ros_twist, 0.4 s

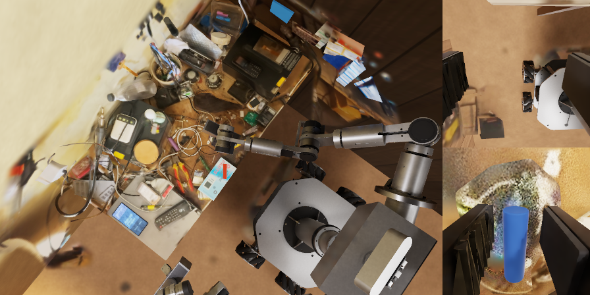R 543 -77 27, 12 2 -99, 97 20 12, 33. L 347 430 143, 0 -3 -100, -2 -100 3, 72. Camera 412 73 1424, 6 -8 -99, -80 -60 0

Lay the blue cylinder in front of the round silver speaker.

right_twist: {linear: {x: 0.000, y: -0.003, z: -0.021}, angular: {x: 0.00, y: 0.00, z: 0.00}}
right_gripper: {position: 0.017}
left_twist: {linear: {x: 0.000, y: 0.000, z: 0.000}, angular: {x: 0.00, y: 0.00, z: 0.00}}
left_gripper: {position: 0.072}
